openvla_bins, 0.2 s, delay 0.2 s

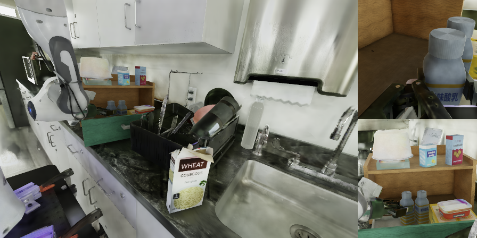R -392 -47 827, 41 -5 91, 90 21 -39, 47. Camera 352, 9 -94 -32

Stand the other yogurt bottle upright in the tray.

122 126 114 128 128 128 254
